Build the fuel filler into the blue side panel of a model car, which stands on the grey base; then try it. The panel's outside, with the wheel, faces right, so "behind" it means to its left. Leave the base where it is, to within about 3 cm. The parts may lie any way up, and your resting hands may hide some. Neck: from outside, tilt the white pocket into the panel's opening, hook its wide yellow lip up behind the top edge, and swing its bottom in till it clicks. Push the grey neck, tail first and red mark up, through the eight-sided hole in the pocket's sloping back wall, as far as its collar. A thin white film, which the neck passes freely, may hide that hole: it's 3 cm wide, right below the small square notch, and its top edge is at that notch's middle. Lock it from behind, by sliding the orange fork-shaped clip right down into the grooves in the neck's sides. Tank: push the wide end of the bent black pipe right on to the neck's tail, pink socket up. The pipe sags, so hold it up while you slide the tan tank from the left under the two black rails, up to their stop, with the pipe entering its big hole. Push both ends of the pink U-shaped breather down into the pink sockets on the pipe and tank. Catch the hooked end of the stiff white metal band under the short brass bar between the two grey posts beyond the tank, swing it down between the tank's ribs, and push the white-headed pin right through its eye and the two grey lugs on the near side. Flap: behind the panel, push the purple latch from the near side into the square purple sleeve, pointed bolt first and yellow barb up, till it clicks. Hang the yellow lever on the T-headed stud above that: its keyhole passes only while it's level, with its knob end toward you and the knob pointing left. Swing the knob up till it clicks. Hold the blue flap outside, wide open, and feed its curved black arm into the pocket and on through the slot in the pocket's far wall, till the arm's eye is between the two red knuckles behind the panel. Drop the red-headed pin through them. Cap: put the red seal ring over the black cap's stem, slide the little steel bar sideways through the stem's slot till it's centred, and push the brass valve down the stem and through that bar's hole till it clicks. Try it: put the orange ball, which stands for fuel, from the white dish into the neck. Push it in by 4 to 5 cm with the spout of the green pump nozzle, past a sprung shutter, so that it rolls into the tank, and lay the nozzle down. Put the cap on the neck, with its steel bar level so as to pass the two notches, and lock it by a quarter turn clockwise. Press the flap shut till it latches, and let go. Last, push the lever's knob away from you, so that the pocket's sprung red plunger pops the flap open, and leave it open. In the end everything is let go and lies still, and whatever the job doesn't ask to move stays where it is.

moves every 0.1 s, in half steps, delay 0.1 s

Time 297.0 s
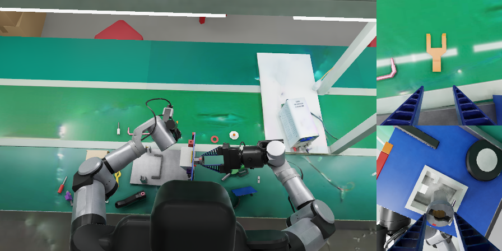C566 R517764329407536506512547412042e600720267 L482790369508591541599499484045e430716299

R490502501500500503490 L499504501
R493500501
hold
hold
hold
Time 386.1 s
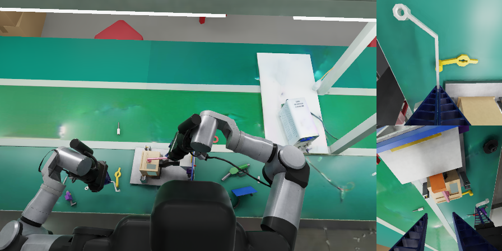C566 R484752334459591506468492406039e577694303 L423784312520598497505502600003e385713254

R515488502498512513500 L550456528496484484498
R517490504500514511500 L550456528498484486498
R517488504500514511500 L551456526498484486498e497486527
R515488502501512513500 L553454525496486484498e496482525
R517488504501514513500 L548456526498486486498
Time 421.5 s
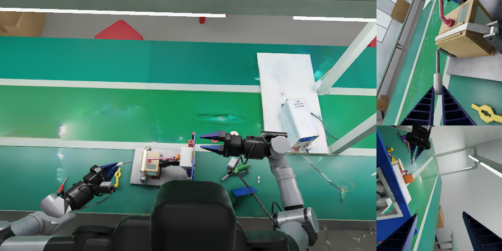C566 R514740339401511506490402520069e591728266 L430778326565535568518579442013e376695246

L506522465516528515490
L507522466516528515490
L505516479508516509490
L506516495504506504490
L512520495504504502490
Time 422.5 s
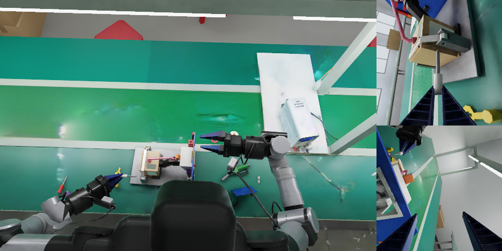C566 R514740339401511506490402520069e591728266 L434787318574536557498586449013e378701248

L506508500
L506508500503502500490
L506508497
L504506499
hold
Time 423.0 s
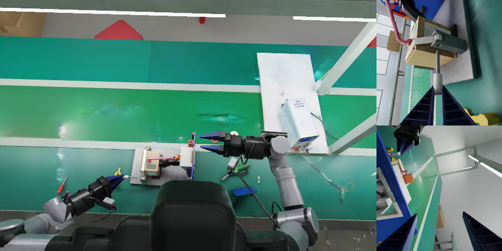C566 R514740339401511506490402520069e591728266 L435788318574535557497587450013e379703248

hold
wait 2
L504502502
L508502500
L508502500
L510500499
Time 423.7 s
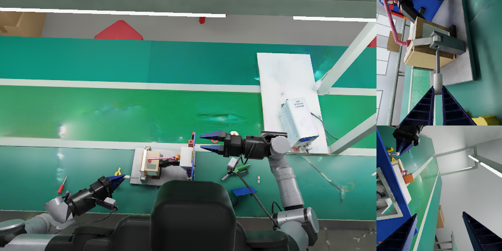C566 R514740339401511506490402520069e591728266 L436789318575535557497587450013e379704248

L510498499
L510498499
L510500499
L508500500
L510500499
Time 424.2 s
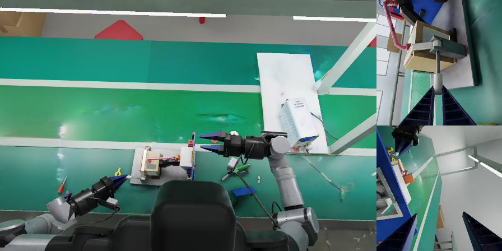C566 R514740339401511506490402520069e591728266 L438789318575535557497587450013e379704248

L510500499
L511500498
L507500499
L507500499
L510500499
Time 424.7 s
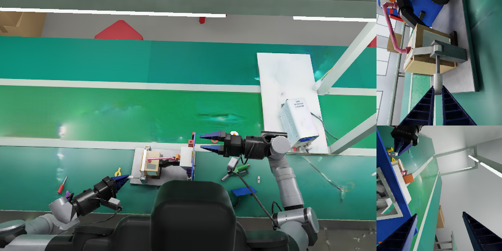C566 R514740339401511506490402520069e591728266 L440789318575535557497587450013e379705247

L511500498
L509500498
L507500499
L510502499
L511500498
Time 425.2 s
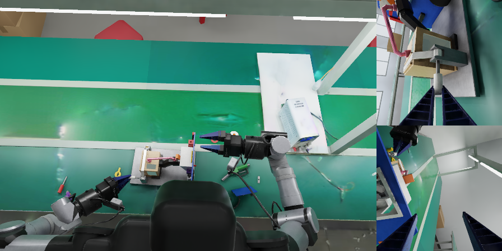C566 R514740339401511506490402520069e591728266 L443789318575535557497587451013e379705247

L509500498
L507500499
L510502499
L510500499
L507500499
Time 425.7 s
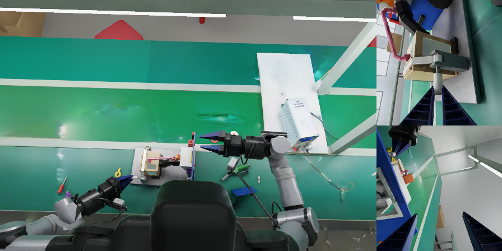C566 R514740339401511506490402520069e591728266 L445789318575535557497587450013e380706247

L507500499
L510500499
L510500499
L507500499
L507500499
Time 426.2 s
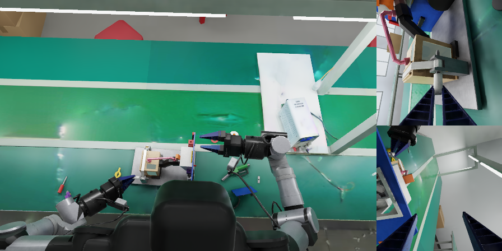C566 R514740339401511506490402520069e591728266 L447789317575535557497587450013e380706247

L507500499
L507500499
L504500499
L500500500
hold
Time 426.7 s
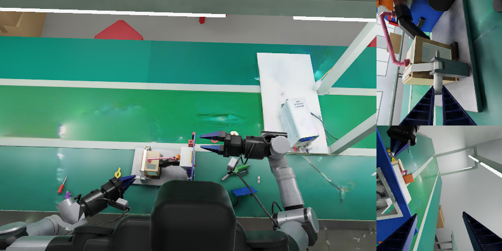C566 R514740339401511506490402520069e591728266 L447789317574535557497587450013e380706246

hold
hold
L500500500500500500514
L500500500500500500513
L500500500500500500510
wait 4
L482492486
L464484473
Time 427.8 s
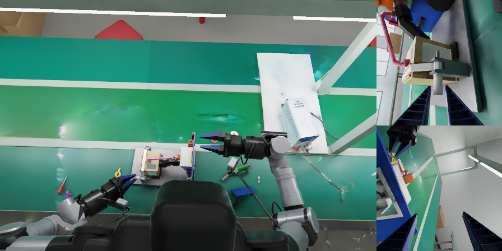C566 R514740339401511506490402520069e591728266 L446788317575535557497587451024e379704246

L446486468501500510520
L439490472501500518520
L434496479500498524511
L433500480500498530500
L454500485500500521500
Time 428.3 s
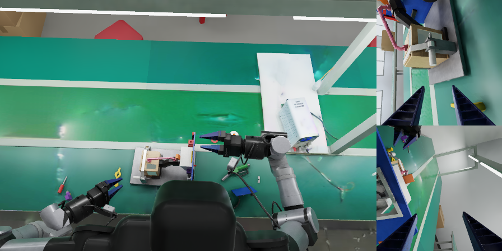C566 R514740339401511506490402520069e591728266 L430786310567547558482585451043e375693243

L454498488500500521500
L438500486502498528500
L452500487499500523500
L455502484498500521500
L440500485502500528500
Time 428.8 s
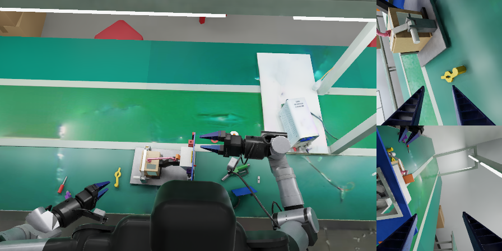C566 R514740339401511506490402520069e591728266 L417786307555560558464580452043e374683241

L453502484500500521500
L453500484500498521500
L438500483500498530500
L455502484498500521500e500470511
L460500486500500521500e501474513
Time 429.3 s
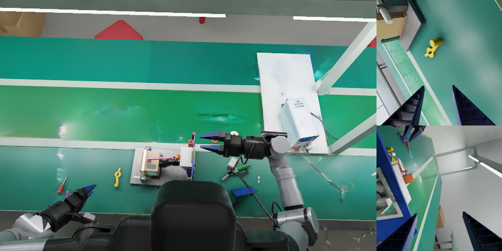C566 R514740339401511506490402520069e591728266 L401787303538571559446569452043e374673240

L447500484501500531500
L449502474500500535500
L454500474500500535500
L466500474500498533500
L474500475500498533500
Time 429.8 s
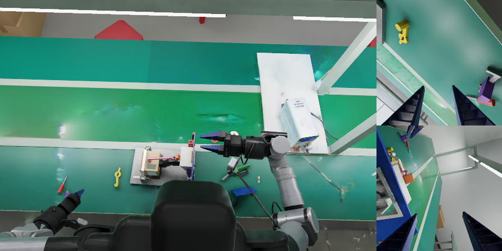C566 R514740339401511506490402520069e591728266 L389787298514578561428550452043e374669241

L481500474500498533500
L483500475501500534500
L484502474501498534500
L484502474500498533500
L495500486499498517500
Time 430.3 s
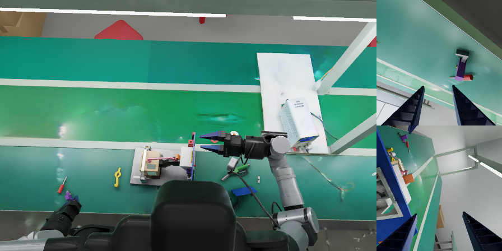C566 R514740339401511506490402520069e591728266 L382787292487578561415524452043e374671238

L493500490501498516500
L488498490502500523500
L491500484501498518500
L496500493501500510500
L497500494500500508500
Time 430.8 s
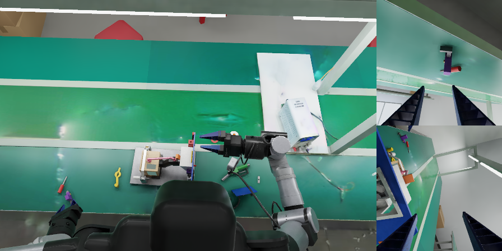C566 R514740339401511506490402520069e591728266 L380787289475575562413511452043e374676233

L493500493500500511500
L495500491501500510500
L493500493501500510500
L493500493500500511500
L493500493500498511500
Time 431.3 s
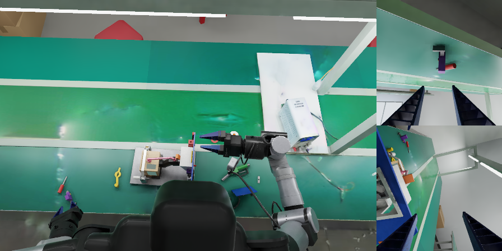C566 R514740339401511506490402520069e591728266 L378787287468572562412502452043e375679230

L496500496501498507500
hold
hold
hold
hold
L492516515499502501487
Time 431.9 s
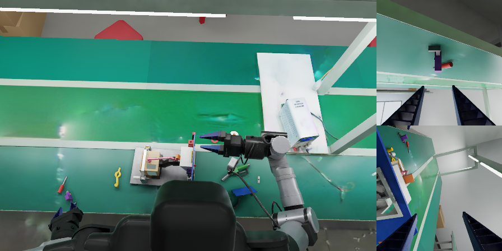C566 R514740339401511506490402520069e591728266 L377787287465570562413500451043e375682229

L485534528499502501487
L489522521500502500492
L491518517
L489524521
L489524521
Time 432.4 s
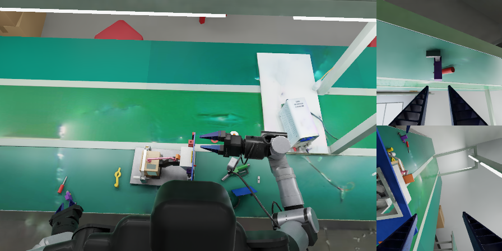C566 R514740339401511506490402520069e591728266 L374793292466571562412499452031e376686229

L491518517
L492516512
L494512511
L497508506
L498508504
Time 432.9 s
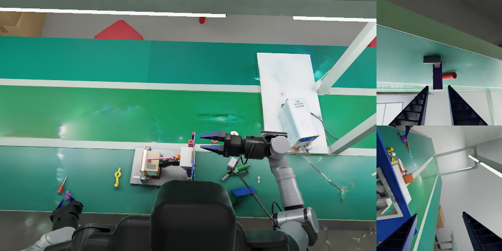C566 R514740339401511506490402520069e591728266 L372797296466571562412499452031e376690229

L498510504
L497508506
L498508507
L498508507
L498506504
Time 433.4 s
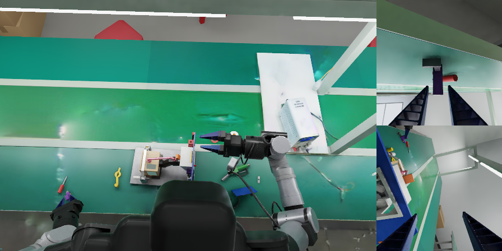C566 R514740339401511506490402520069e591728266 L372799297466571562412499452031e376692229

L500504500500502500469
L501502499500502500469
L500502497500500500483
L500502497500498500487
L500502497499498499487
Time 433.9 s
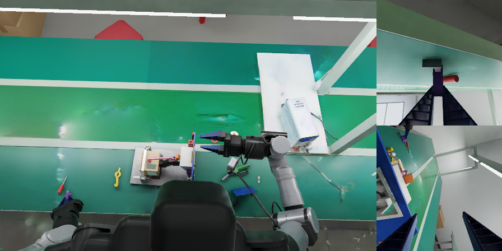C566 R514740339401511506490402520069e591728266 L372799298466570563412499453014e377692229

L501502499499500499487
hold
hold
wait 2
L504474499
L510448499500502497490
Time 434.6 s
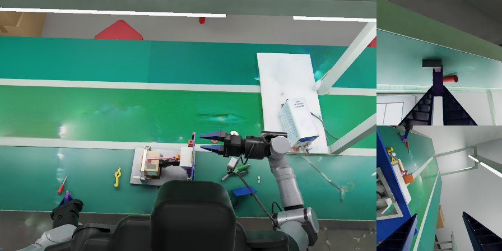C566 R514740339401511506490402520069e591728266 L372798297466571562412499453014e376690230

L534452507505504487490
L561470507507506478490
L548482505504506483490
L546486506504506483490
L563484510507506478490
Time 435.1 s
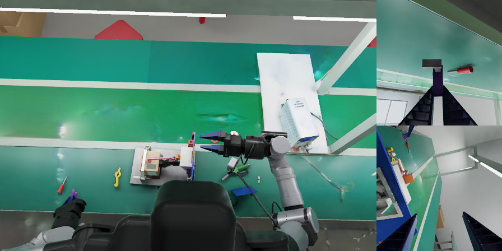C566 R514740339401511506490402520069e591728266 L383790298480573565411515457014e375682232

L559486508505506479490
L558486507505506479490
L565484508505508476490
L558486507505508479490
L556486508505506479490e502502485
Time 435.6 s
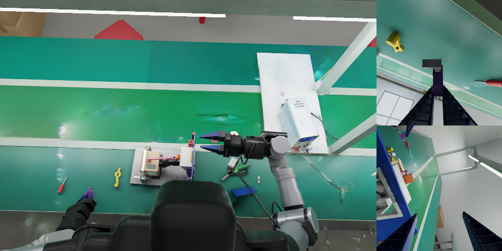C566 R514740339401511506490402520069e591728266 L400787299500572569414535463014e375680231

L566486507505506476490e504508480
L558486507505506479490
L558486507507506478490
L565484508507506475490
L555488507505506479490
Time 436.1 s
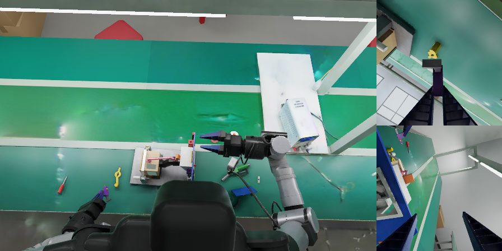C566 R514740339401511506490402520069e591728266 L417784300520567572422555470014e375683228

L558486510507506480490
L565484511507506478490
L558486510505506479490
L556486508507506478490
L563486507507506475490
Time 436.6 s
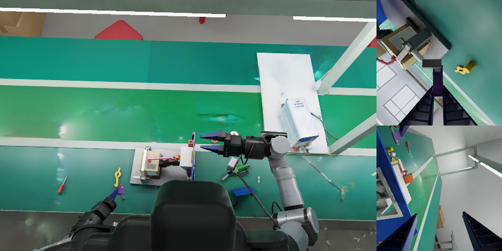C566 R514740339401511506490402520069e591728266 L433781301537557573434571477014e377688225

L555488507505506479490
L556486508507506480490
L565486508507508478490
L559488508505506479490
L556488508505506479490
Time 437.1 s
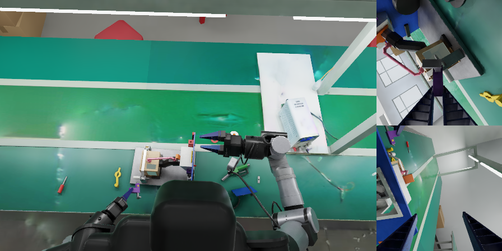C566 R514740339401511506490402520069e591728266 L449778302552545573449584484014e379697225

L565484508507508475490
L555486509508506479490
L556486508507506480490
L565484508505506476490
L558484510507506478490
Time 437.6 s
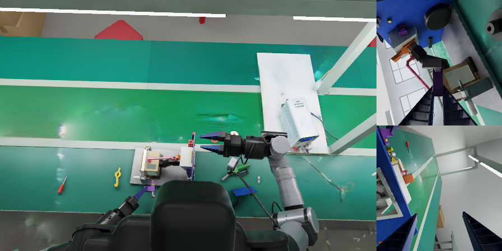C566 R514740339401511506490402520069e591728266 L466774303564529571468594491014e382707229

L556486508507506478490
L562486508507506475490
L556486508505506479490
L556488508507506480490
L561484507507506478490
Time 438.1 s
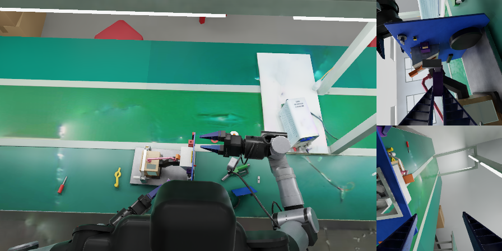C566 R514740339401511506490402520069e591728266 L482771305573512568488599496014e388718235

L558486507505506479490
L528492507505504490490
L522496507503500497490
L528496507503500497490
L528494507
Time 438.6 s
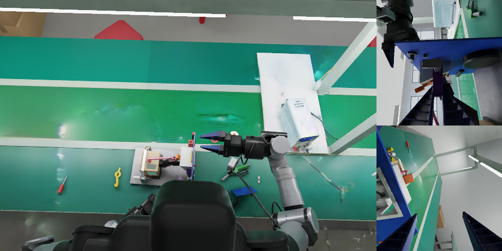C566 R514740339401511506490402520069e591728266 L492769306575503566498600499014e393726238

L521498505
L518498505500500497490
L512496508
L511496506
L510498505
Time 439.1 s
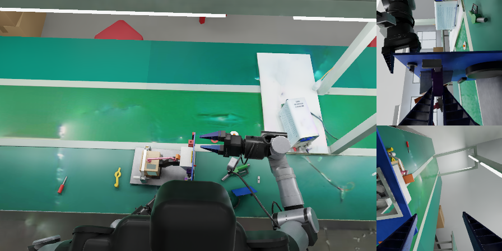C566 R514740339401511506490402520069e591728266 L497769306576502565499600498014e396729238

L508496506
L505496506
L505496506
L505496506
L503496506
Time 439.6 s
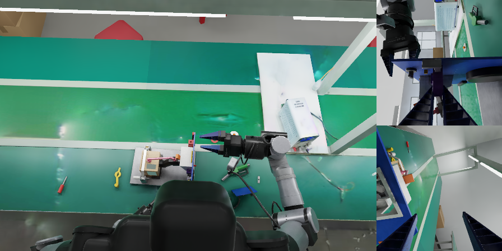C566 R514740339401511506490402520069e591728266 L500769306576502565499600498014e398730238

L498496504
L498496504
L498498504
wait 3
L498498504501500499490
L497496508
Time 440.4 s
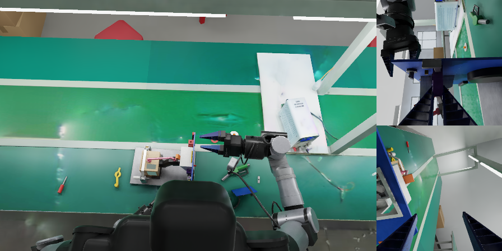C566 R514740339401511506490402520069e591728266 L499769307576501566499600499014e398730239

L498498507501498499490
L498500507
L500502508
L500502508
L501500507
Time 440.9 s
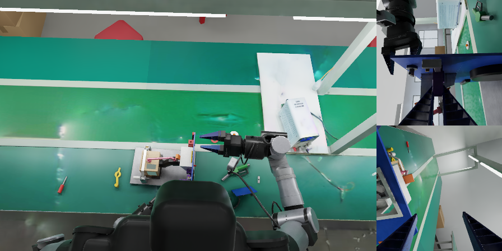C566 R514740339401511506490402520069e591728266 L499768309575500566500600500014e399731240

L501500507
L501500510
L501502510
L501502507
L501502507
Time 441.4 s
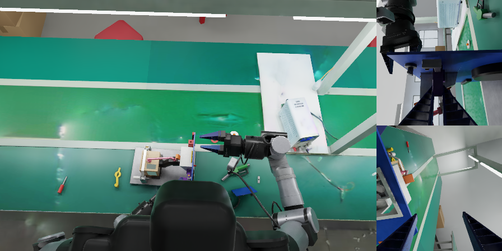C566 R514740339401511506490402520069e591728266 L499768311575500566500600500014e399731241

L501502510
L500500511
L501500510
L501500510
L501500510
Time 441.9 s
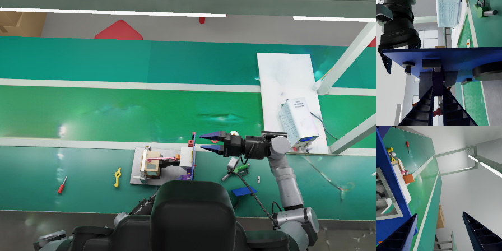C566 R514740339401511506490402520069e591728266 L500769313575500566500600500014e399731242

L500500511
L501500510
L500500508
L500500508
L500500508
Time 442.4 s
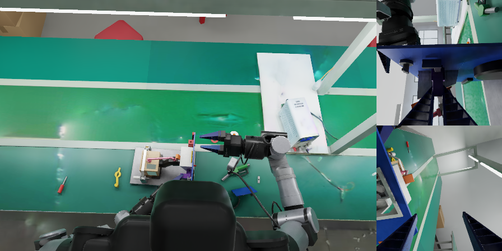C566 R514740339401511506490402520069e591728266 L500768316575500566500600500014e399731243

L500500508
L500500506
L500500500
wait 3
L500500500500500500514
L500500500500500500513
L500500500500500500510
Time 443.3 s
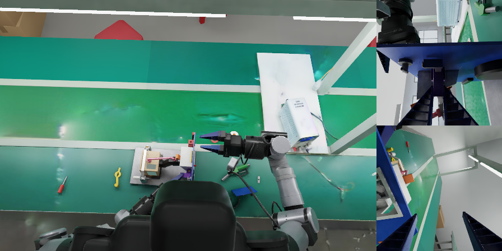C566 R514740339401511506490402520069e591728266 L500768316575500566500600500024e399731243

hold
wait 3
L482500484
L462500467
L443508468492496497520
L434508479486490494520
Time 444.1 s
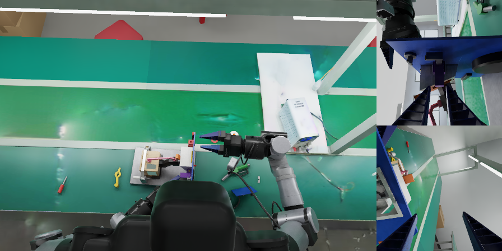C566 R514740339401511506490402520069e591728266 L493769312574500567501600499034e396728242

L457504488490492495511
L456506494488490492500
L438506500484486488500
L436510499483486491500
L438508497483484491500
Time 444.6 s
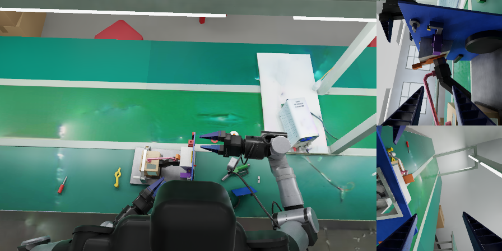C566 R514740339401511506490402520069e591728266 L478770311566504575509599486044e390722237

L432508497479482489500
L445506499483486491500
L446506498482486489500
L435510497477480486500
L436510496475478485500
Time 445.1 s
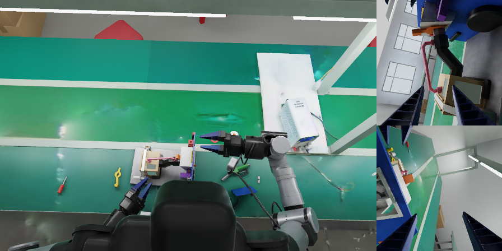C566 R514740339401511506490402520069e591728266 L461773310554513583523593471044e385715233

L446510495475478485500
L452510495475478485500
L458510495475478485500
L459510494474478486500
L461508493475478485500
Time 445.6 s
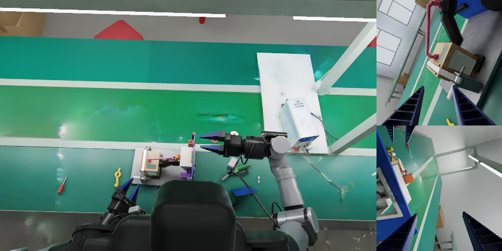C566 R514740339401511506490402520069e591728266 L448776310538527589543580457044e382708229

L461508493475478485500
L459510494474478483500
L461508495475480485500
L461508495475480485500
L461508495475478485500
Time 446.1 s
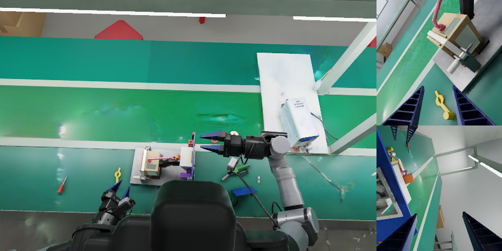C566 R514740339401511506490402520069e591728266 L436779308524543587563561452044e379700229

L461508495475478485500
L461508495477478483500
L461508495475480485500
L462510494475480485500
L468506497478480485500
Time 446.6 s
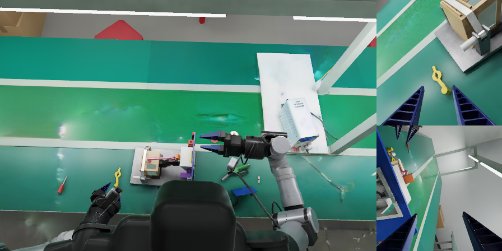C566 R514740339401511506490402520069e591728266 L425783306514561578580539455044e376691234

L483502499486488491500
L487502501486488491500
L485508495479482486500
L490502501488490492500
L497502500486488491500
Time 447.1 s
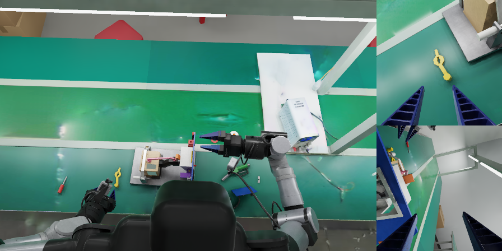C566 R514740339401511506490402520069e591728266 L420785305510571570589525462044e374684239

L497508494478480485500
L506504497479482486500
L510504499482484489500
L508502500486488491500
L507502499488490492500
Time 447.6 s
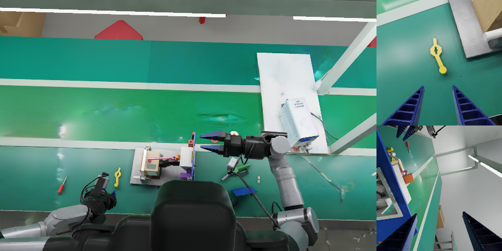C566 R514740339401511506490402520069e591728266 L420787303508582557596509474044e374681244

L507504499486488491500
L507504499488488490500
L506502500492492494500
L501500501496496498500
hold
